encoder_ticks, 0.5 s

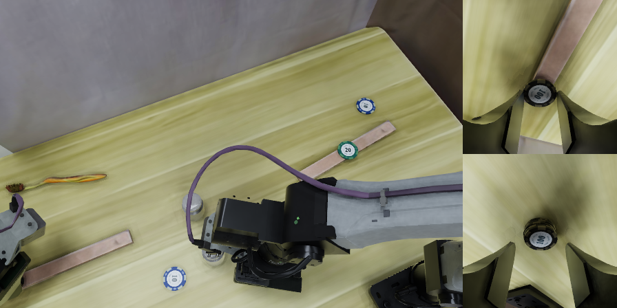R joints 58 90 51 -43 0 0, 132 -47 37, 8 12 -99, 85 -53 0, 60. L joints 27 105 67 -55 20 94, 286 381 32, 11 -32 -94, -92 -40 2, 39. Camera 56 80 702, 40 -18 -90, -41 -91 0
2710,3073,2632,1560,2048,2048,60,2360,3242,2815,1420,2271,3117,39

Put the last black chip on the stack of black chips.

2571,2931,2633,1481,2018,1914,54,2278,3092,2811,1312,2272,3030,26
